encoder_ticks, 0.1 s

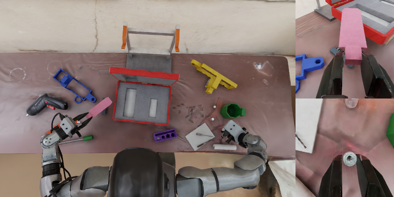R joints -31 -85 86 47 69 -35 53, 163 -389 22, 29 30 -91, 74 -67 1, 15. L joints 26 58 25 -2 -46 -8 -63, 201 246 111, 62 -70 -35, -75 -66 -1, 20. Camera 158 2 860, 17 -1 -98, 4 -100 2
1694,1082,3027,2579,2830,1644,2651,15,2339,2713,2327,2027,1519,1952,1332,20

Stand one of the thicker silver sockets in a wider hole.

1700,1075,3026,2593,2834,1640,2649,0,2339,2713,2327,2027,1519,1952,1332,0
